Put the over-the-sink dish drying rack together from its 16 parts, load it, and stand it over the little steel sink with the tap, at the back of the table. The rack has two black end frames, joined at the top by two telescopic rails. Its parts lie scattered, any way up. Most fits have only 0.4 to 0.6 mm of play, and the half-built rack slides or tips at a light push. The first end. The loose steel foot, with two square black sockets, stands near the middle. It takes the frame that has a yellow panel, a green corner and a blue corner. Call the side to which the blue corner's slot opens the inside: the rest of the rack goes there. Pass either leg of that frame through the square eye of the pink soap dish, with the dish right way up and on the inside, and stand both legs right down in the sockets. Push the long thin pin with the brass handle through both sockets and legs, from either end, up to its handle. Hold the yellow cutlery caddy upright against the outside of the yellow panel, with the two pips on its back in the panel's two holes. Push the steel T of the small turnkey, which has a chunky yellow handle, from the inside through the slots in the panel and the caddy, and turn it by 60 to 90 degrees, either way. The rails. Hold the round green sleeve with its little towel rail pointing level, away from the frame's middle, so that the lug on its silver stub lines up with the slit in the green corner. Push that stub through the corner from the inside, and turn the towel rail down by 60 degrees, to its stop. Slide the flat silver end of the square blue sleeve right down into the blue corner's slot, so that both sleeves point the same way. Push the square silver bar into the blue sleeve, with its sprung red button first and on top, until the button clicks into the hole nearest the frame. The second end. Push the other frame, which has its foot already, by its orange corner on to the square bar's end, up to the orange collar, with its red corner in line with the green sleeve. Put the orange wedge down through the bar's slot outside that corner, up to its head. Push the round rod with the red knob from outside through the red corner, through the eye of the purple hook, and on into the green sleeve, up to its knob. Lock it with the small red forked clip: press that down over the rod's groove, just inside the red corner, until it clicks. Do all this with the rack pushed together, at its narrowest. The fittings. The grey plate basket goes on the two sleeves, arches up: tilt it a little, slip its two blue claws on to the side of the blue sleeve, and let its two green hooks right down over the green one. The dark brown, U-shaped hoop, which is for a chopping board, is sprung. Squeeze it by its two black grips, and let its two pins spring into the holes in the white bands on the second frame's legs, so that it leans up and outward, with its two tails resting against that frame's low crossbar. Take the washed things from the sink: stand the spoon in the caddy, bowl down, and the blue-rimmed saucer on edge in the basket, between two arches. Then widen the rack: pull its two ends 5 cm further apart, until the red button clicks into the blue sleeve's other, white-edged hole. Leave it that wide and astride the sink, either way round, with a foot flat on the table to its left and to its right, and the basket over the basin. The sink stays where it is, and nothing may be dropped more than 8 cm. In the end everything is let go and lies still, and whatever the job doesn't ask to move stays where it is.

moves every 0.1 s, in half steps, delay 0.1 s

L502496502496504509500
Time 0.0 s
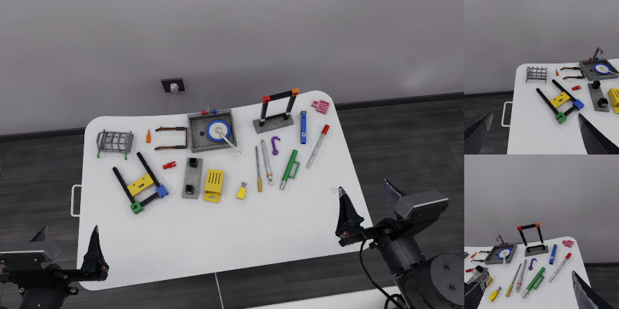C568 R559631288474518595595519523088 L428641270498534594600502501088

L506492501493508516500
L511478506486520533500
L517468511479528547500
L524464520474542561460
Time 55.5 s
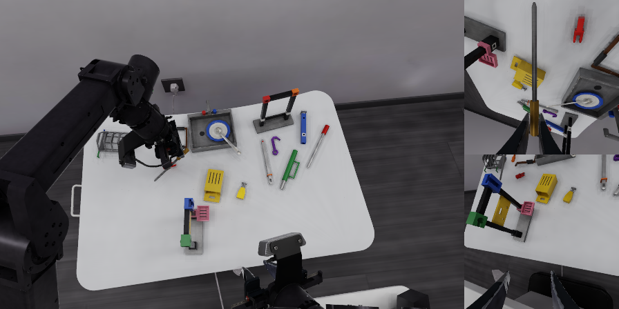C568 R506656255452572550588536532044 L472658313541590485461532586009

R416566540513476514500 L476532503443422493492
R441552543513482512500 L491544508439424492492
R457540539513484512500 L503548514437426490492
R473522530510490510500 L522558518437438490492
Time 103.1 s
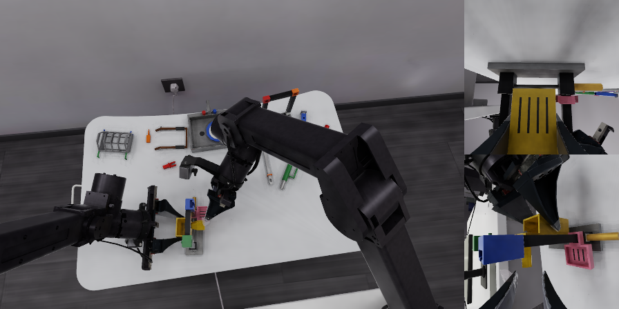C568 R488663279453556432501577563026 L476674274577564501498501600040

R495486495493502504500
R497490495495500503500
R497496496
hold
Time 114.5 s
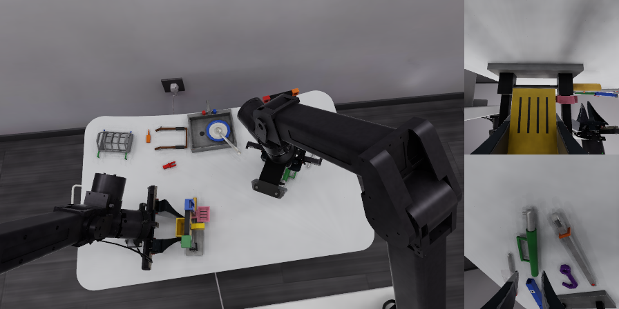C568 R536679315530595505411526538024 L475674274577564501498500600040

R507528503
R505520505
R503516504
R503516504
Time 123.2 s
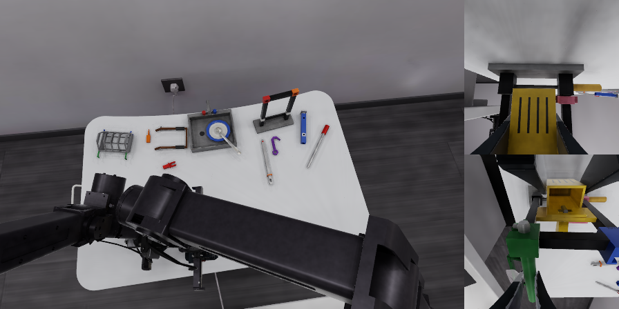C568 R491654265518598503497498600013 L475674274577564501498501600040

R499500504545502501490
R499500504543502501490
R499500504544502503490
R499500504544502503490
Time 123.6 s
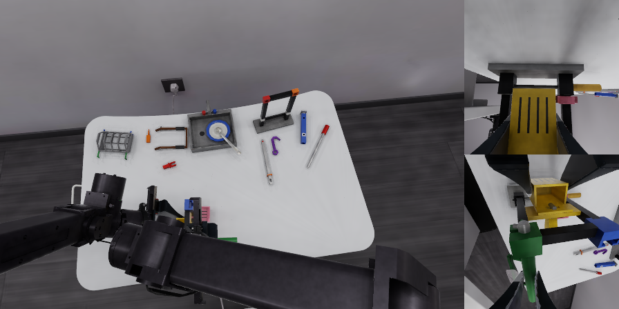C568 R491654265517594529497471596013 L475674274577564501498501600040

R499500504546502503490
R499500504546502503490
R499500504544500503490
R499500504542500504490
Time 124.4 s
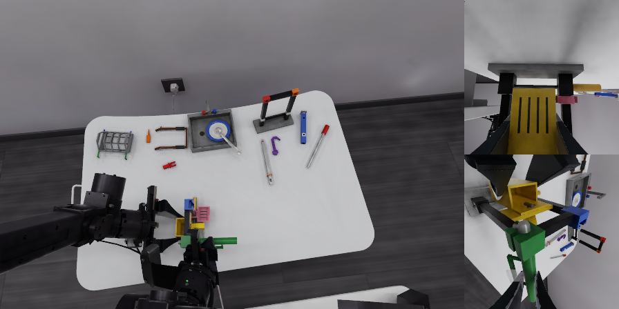C568 R491654266516571569498431572013 L475674274577564501498501600040

R501498504508500500490
hold
hold
R500500502
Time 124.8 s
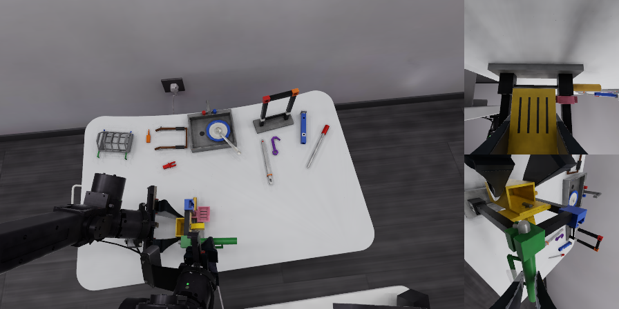C568 R491654266516569570498429571013 L475674274577564501498501600040

R500500500
R500500500504500499514
R500500500502500500509
R500500502502500500506
R500498502
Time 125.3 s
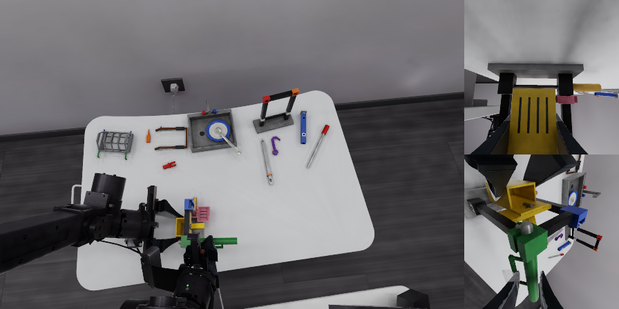C568 R491654265516569571498428570021 L475674274577564501498501600040

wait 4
R498488492
R496480482
R494468471
R493462465
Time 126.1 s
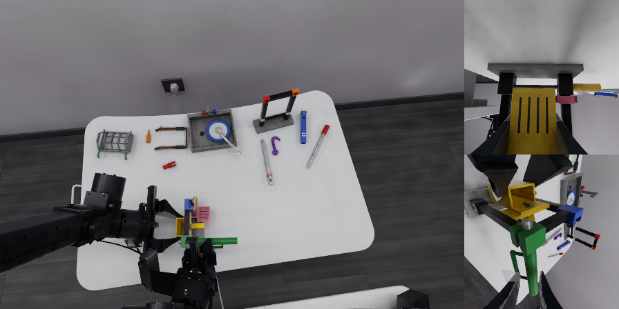C568 R490651263516568572498428569021 L475674274577564501498501600040

R492462481491504504500
R494466501483506508500
R493470544475508519510
R487466578469508529510
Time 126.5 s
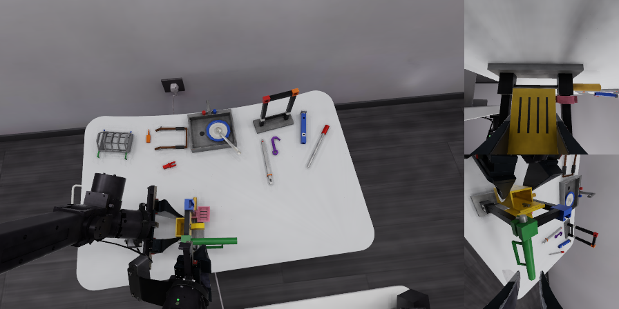C568 R489645263514574566504433574024 L475674274577564501498501600040

R484460610472504541506
R485454628476498544500
R495454634489498547500
R502458638498502549500
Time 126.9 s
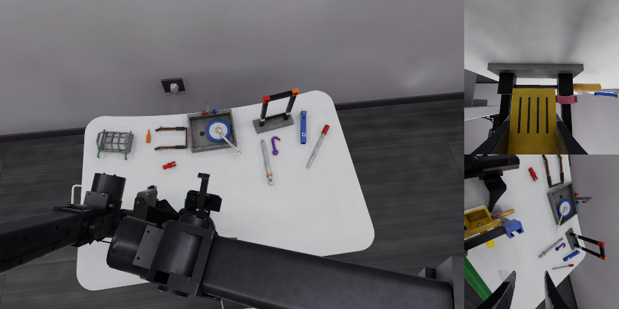C568 R489637287497583555524447581030 L475674274577564501498501600040

R520480637504512548500
R532494638508522547500
R550518626507532545500
R559532619507540545500
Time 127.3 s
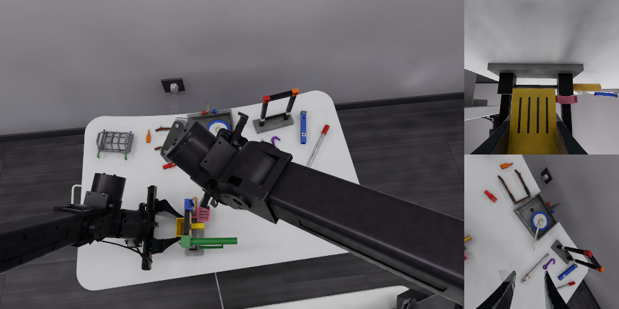C568 R498638312486579560550454573030 L475674274577564501498501600040

R571550600505548544500
R577560588503552542500
R586576570500556541500
R591582557500558541500
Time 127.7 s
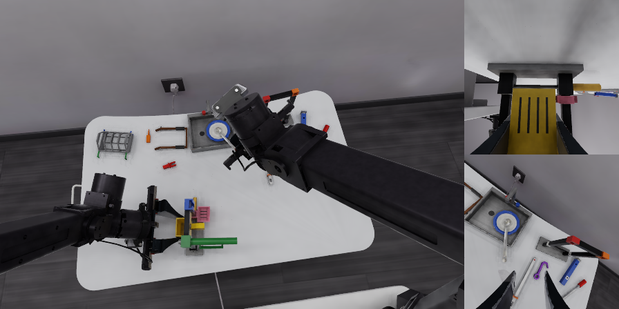C568 R516651328491576565580467550030 L475674274577564501498501600040

R599582543503560542500
R604578538503560542500
R598570531506554540500
R589566527507550535500
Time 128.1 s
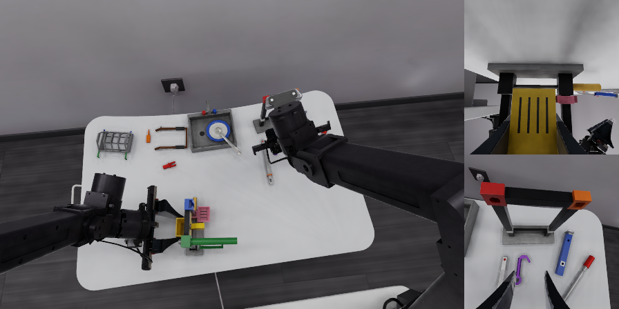C568 R538668334502575566598485514030 L475674274577564501498501600040

R564556526508538529500
R549548529507530525500
R524530528508516517500
R509520525506506511500
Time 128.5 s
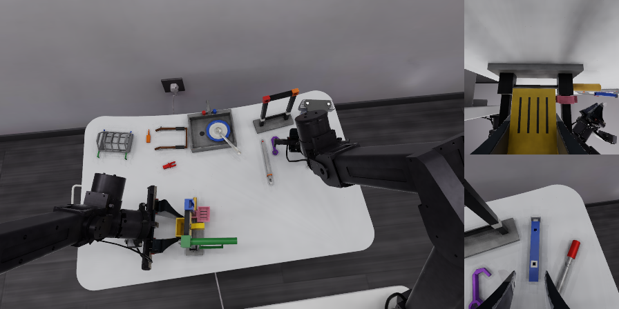C568 R550679337508575566600497492030 L475674274577564501498501600040

R496506519504500507500
R493498514503498505500
R492494510503498505500
R493496506503496505500
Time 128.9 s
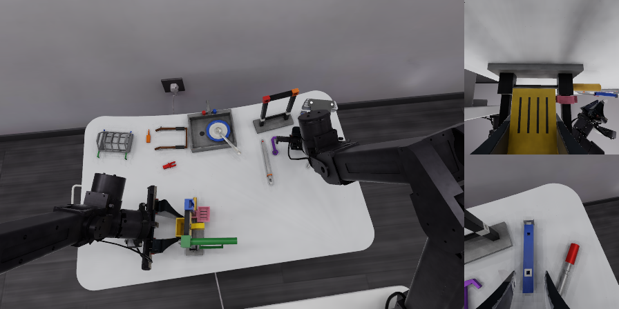C568 R551680338508574567600498491030 L475674274577564501498501600040

R493496506503496504500
R493496507
R495496505
R497496505
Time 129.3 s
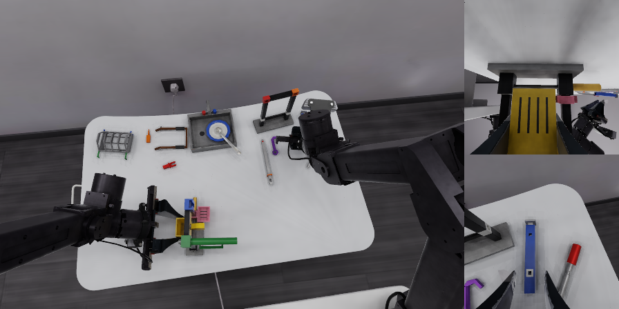C568 R550680339506574567600500492030 L475674274577564501498501600040

R498498502
hold
hold
hold
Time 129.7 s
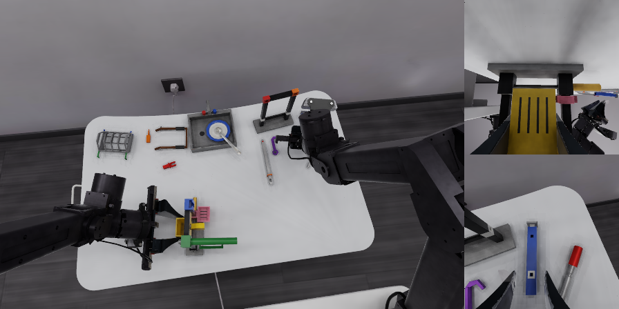C568 R550680339505574567600500492030 L475674274577564501498501600040

R500508510
R500518518
R500522520
R502520518
R501514514
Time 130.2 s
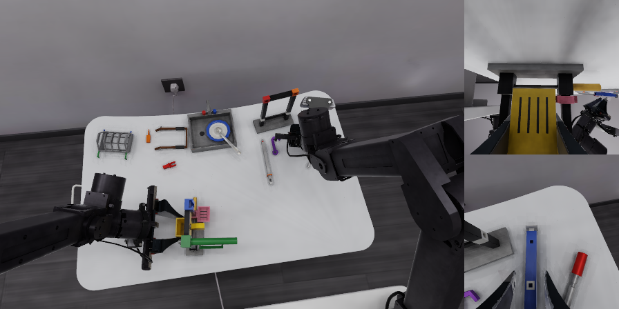C568 R550684342505574567600500492030 L475674274577564501498501600040

R500510512
R500510510
R500510510
R500512510
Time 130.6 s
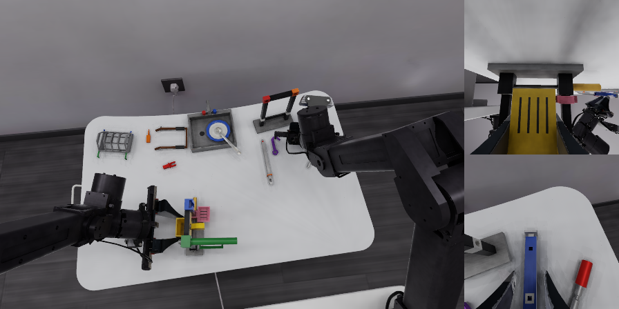C568 R550686344505574567600500492030 L475674274577564501498501600040

R500512510
R502508508
R500504502
hold
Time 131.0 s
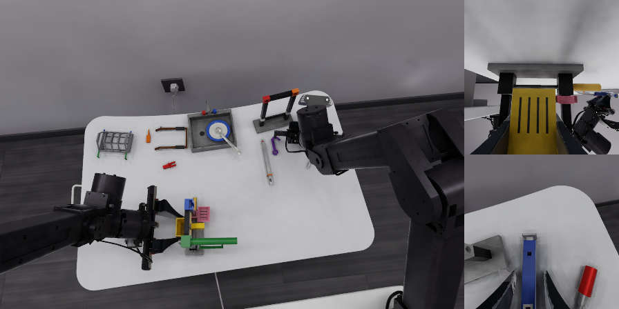C568 R550687346505574567600500492030 L475674274577564501498501600040

hold
hold
R500500500500500500470
R500500500500500500470
R500500500500500500483
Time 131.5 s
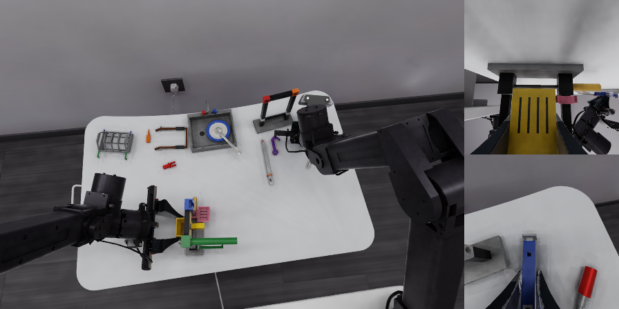C568 R550687346505574568600500492013 L475674274577564501498501600040

R500500500500500500488
R500500500500500500488
R500500500500500500488
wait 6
R500488500
R500474500
R500452498
R498436498
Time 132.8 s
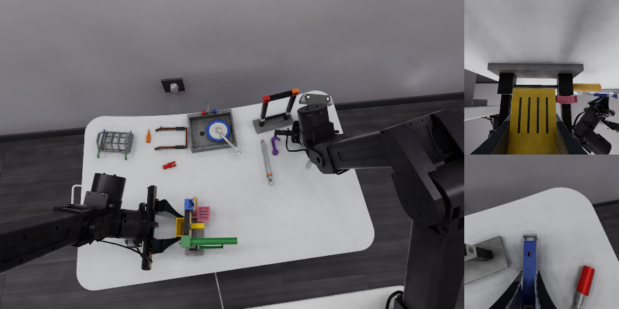C568 R550683346505574567600500492013 L475674274577564501498501600040

R495438487498494498490
R491446477498490498490
R481454449495476497490
R473458428493466493490
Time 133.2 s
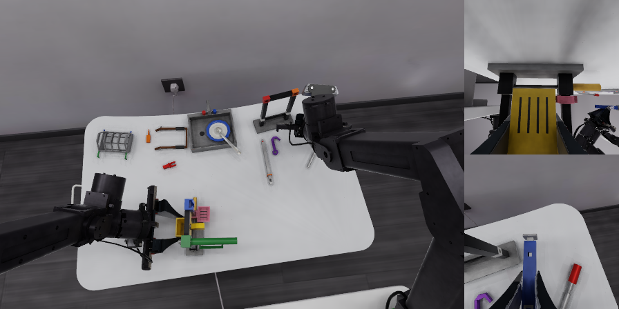C568 R549673342501574568600500499013 L475674274577564501498501600040

R454462415493452493490
R439468412493444493490
R410466410491430494490
R386460413491420494490
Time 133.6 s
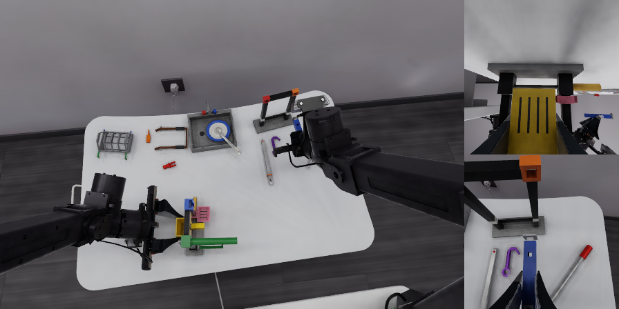C568 R538665326482577561595496532013 L475674274577564501498501600040

R375454415493418495490
R375452415493420495490
R382444412495424497490
R389442406496424499490
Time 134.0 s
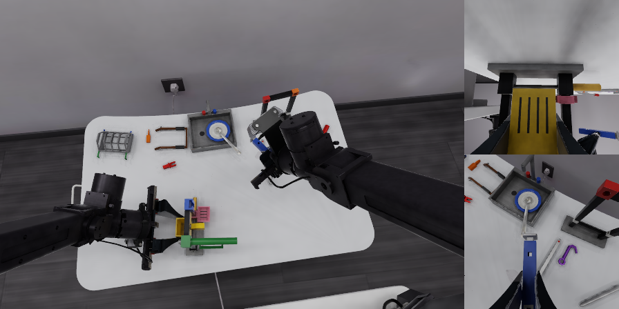C568 R514656311457580543567497574013 L475674274577564501498501600040

R400438400496424501490
R409436396498426502490
R429440402501430504490
R445446411503436505490
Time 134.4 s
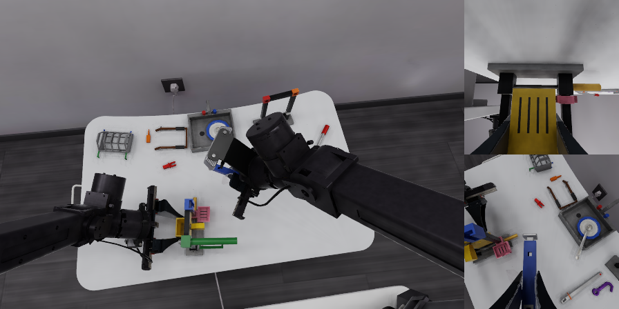C568 R496645294441579519527498596013 L475674274577564501498501600040

R466470432505448503490
R475488446505458505490
R487516468503474504490
R492532479501484504490
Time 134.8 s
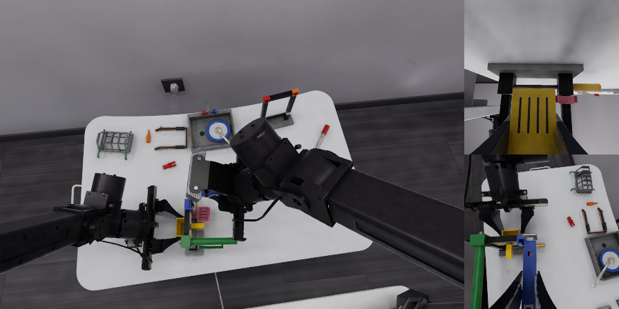C568 R491642285436577505502494600013 L475674274577564501498501600040

R496536489500492502490
R494524493
R495510495
R497502495
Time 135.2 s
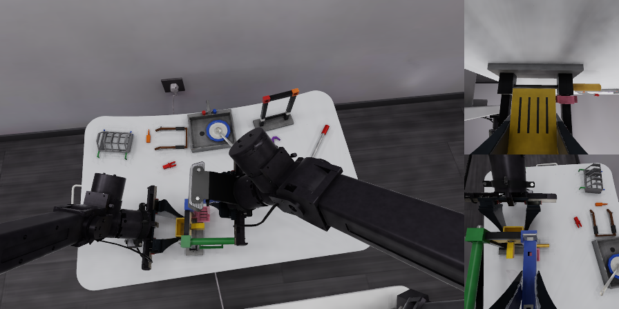C568 R491648284436577505499493600013 L475674274577564501498501600040

R497498495
R497498495
R497498495
R499498494
R499500494
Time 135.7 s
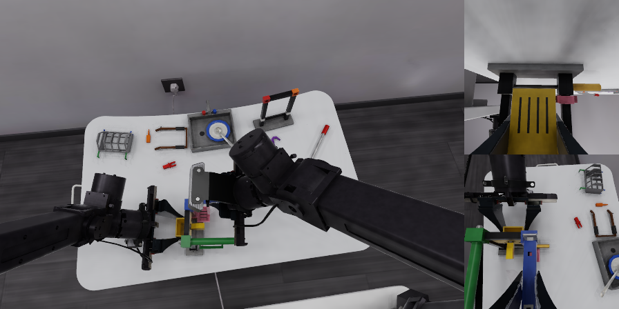C568 R491648284436577504499494600013 L475674274577564501498501600040

hold
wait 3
R500504500498500498490
R500508500
R500510500
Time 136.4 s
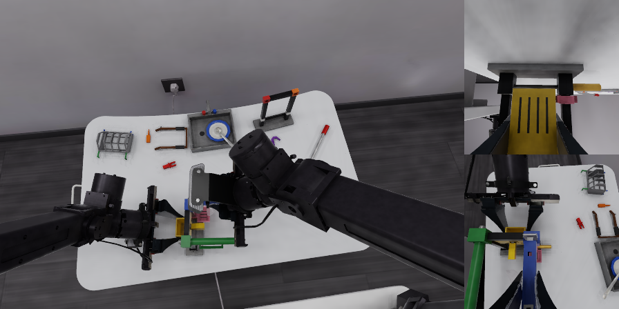C568 R490648283436577503498495600013 L475674274577564501498501600040

R500508500
R500508502
R500510502
R500514502
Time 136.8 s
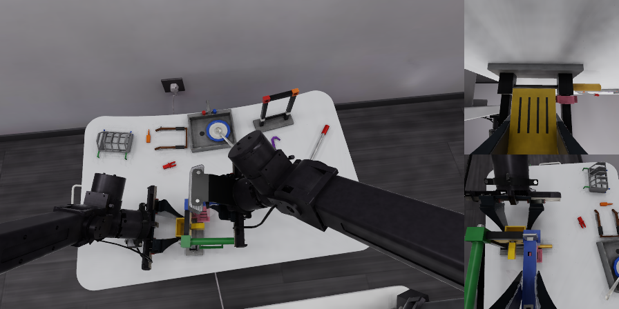C568 R490650283436577502498495600013 L475674274577564501498501600040

R500518502
R500520500
R500518502
R500510502
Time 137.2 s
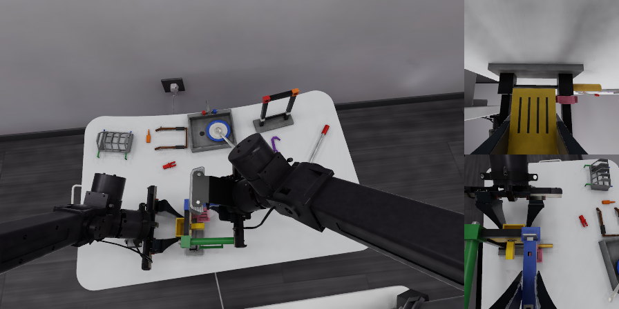C568 R490652283436577502498495600013 L475674274577564501498501600040

R502512502
R502516502
R502518500
R504520499
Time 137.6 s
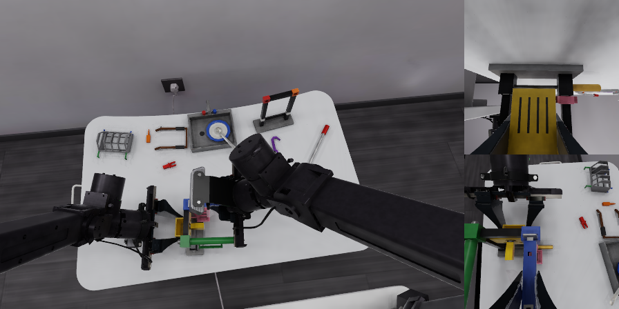C568 R490653284435576502497495600013 L475674274577564502497501600040

R504518499
R504518501499502494490
R504518501499502494490
R504518499499502494490
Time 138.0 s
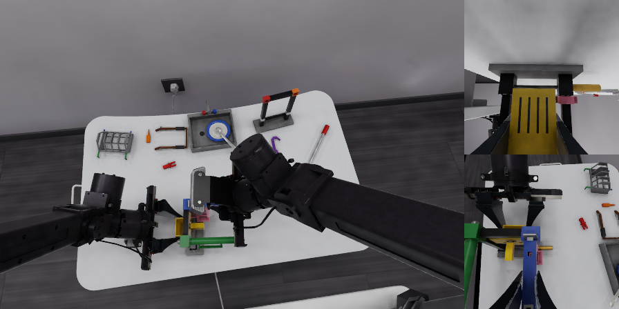C568 R490653284434575502497495600013 L475674274576564502497501600040

R506518499499502494490
R506518499499502494490
R504518499499502494490
R504518499499502494490
R506518499499502494490
R506518499499502494490
R504518499499502494490
R504518499499502494490
R504518499499502494490
R506510499499502494490
R506502499499502494490
R506498499498502492490
R504492499499502494490
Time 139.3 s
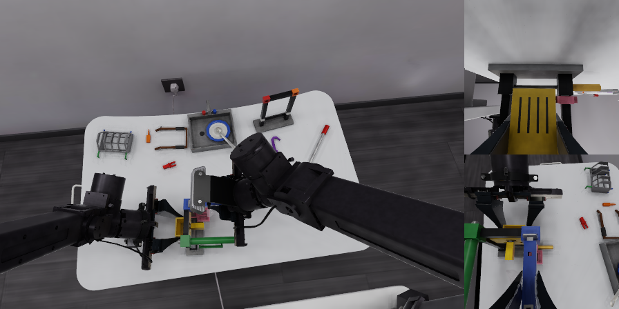C568 R490653284435576501497496600013 L476674274576564502498500600040

R502492498
R500494498
R498494500
R498494500
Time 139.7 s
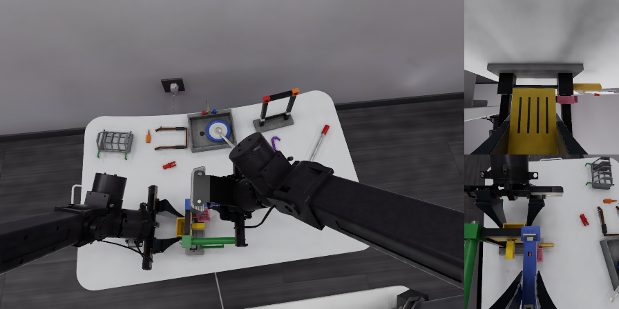C568 R491653284436577501497496600013 L476674274577564502498500600040

R498494500
R498494500
R500496500
hold
hold
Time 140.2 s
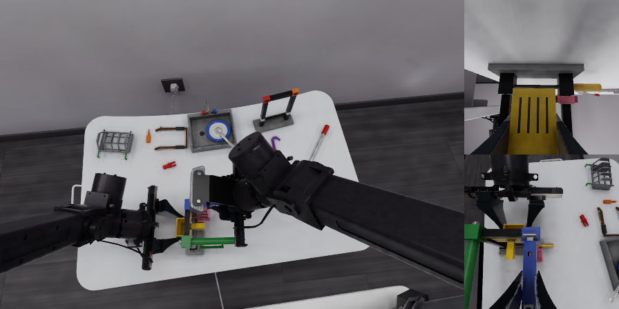C568 R490652284436577501497496600013 L476674274577564501498500600040

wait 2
R500506500
R500512500
R500516500
R500520502
R500518500
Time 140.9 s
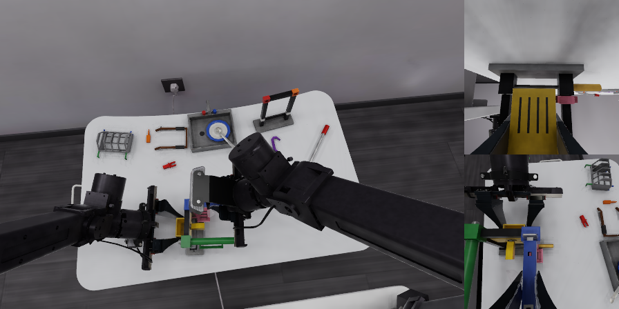C568 R490653284436577502498496600013 L475674274577564501498501600040

R502516500
R502516500
R504516499
R504514501
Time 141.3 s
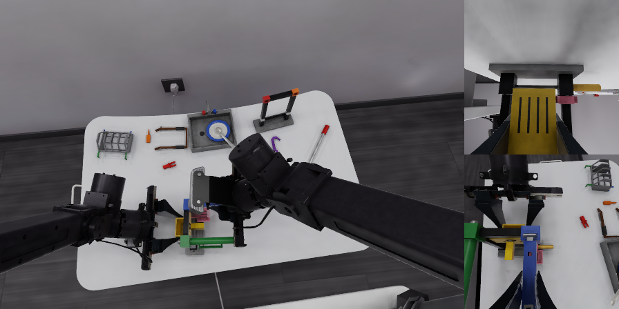C568 R490653284435576502497496600013 L475674274577564502497501600040

R504516499
R504516499
R504514499
R504514499
R504514501
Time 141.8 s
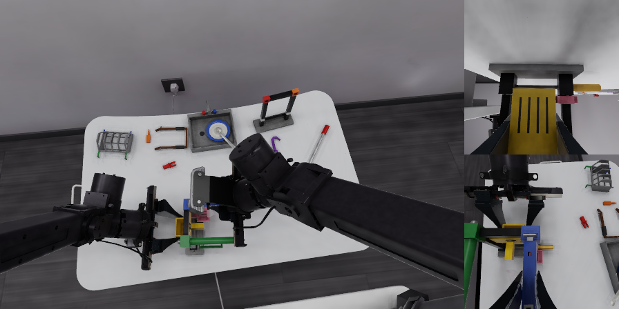C568 R490653284435576502497496600013 L475674274577564502497501600040

R504514499
R504514499
R504514499
R504514499
R504514499
R504508499
R504502501
R504496499
R504492499
R502492500
R500494500
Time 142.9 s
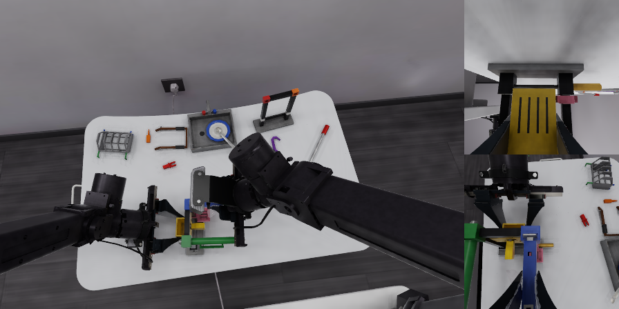C568 R491653284437577501498496600013 L476674274577564502498500600040

R500494500
R500494500
R498494500
R498496500
R498496500
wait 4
R500504500
R500510500500500498490
R500514502
R500516502
